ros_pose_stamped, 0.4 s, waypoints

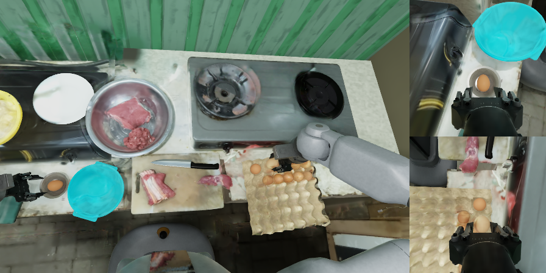R 357 -398 221, 4 0 -100, 100 9 5, 40. L 323 442 81, 20 -33 -92, -95 -30 -9, 53. Camera 147 20 1137, 32 -17 -93, -6 -99 16
right_pose: {position: {x: 0.3569, y: -0.3976, z: 0.2212}, orientation: {x: 0.676, y: 0.737, z: 0.017, w: 0.015}}
right_gripper: {position: 0.0404}
left_pose: {position: {x: 0.3233, y: 0.4422, z: 0.0810}, orientation: {x: 0.786, y: -0.586, z: 0.182, w: 0.076}}
left_gripper: {position: 0.0534}

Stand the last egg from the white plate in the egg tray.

right_pose: {position: {x: 0.3555, y: -0.3974, z: 0.1881}, orientation: {x: 0.676, y: 0.736, z: 0.017, w: 0.016}}
right_gripper: {position: 0.0302}
left_pose: {position: {x: 0.3274, y: 0.4314, z: 0.0520}, orientation: {x: 0.774, y: -0.601, z: 0.179, w: 0.084}}
left_gripper: {position: 0.0539}
